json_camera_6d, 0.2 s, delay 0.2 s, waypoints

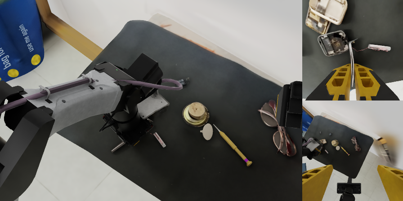R 263 16 573, 8 2 100, 99 11 -8, 94. L -45 78 874, 8 43 90, 67 64 -37, 5. Camera 819, 0 -48 -88
{"right": {"position": [0.263, 0.016, 0.573], "rotation": [0.113, -0.993, 0.010, 0.991, 0.112, -0.078], "gripper": 0.094}, "left": {"position": [-0.045, 0.078, 0.874], "rotation": [0.737, -0.632, 0.240, 0.671, 0.643, -0.370], "gripper": 0.005}}

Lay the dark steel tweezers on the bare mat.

{"right": {"position": [0.263, 0.016, 0.573], "rotation": [0.114, -0.993, 0.009, 0.991, 0.113, -0.078], "gripper": 0.094}, "left": {"position": [-0.043, 0.059, 0.854], "rotation": [0.741, -0.639, 0.208, 0.665, 0.651, -0.366], "gripper": 0.000}}
